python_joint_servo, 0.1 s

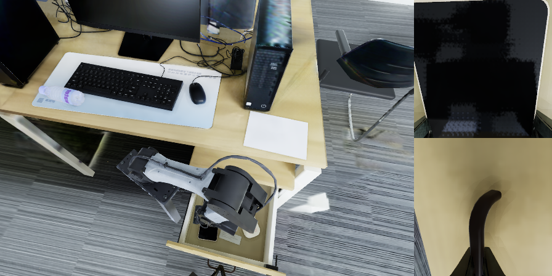R joints 132 166 75 -27 53 33, -71 -34 -219, 77 33 -54, 50 22 84, 9. L joints -80 156 44 21 -5 -108, 54 101 -267, 8 5 -100, 48 -88 0, 75. Camera -87 10 683, 40 30 -87, 60 -80 0
right.servo_j([2.303, 2.890, 1.312, -0.471, 0.918, 0.568])
right.gripper.move(0.009)
left.servo_j([-1.390, 2.731, 0.762, 0.368, -0.092, -1.886])
left.gripper.move(0.075)

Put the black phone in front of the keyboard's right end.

right.gripper.move(0.000)
left.servo_j([-1.381, 2.702, 0.754, 0.342, -0.082, -1.876])
left.gripper.move(0.035)
